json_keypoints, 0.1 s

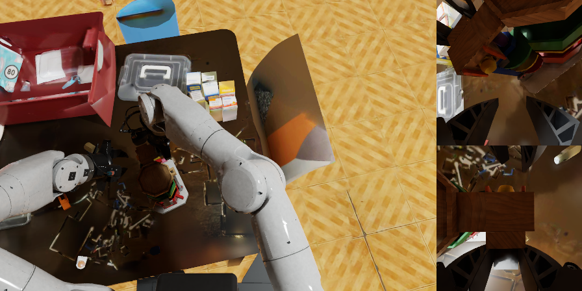R 471 159 193, -7 20 -98, 90 43 3, 24. L 429 271 173, 39 -40 -83, -86 15 -48, 44. Camera 69 -40 1194, 38 2 -92, 1 -100 -1
{"right": {"points": [479.2, 134.8, 310.6, 451.4, 150.0, 192.8, 491.0, 168.9, 194.0]}, "left": {"points": [381.7, 318.2, 272.7, 400.9, 275.6, 157.7, 456.2, 265.8, 188.2]}}

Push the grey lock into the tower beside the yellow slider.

{"right": {"points": [479.1, 137.1, 310.5, 453.5, 152.7, 192.9, 487.1, 168.8, 193.6]}, "left": {"points": [381.8, 318.2, 272.7, 400.8, 275.6, 157.6, 456.3, 265.8, 188.3]}}
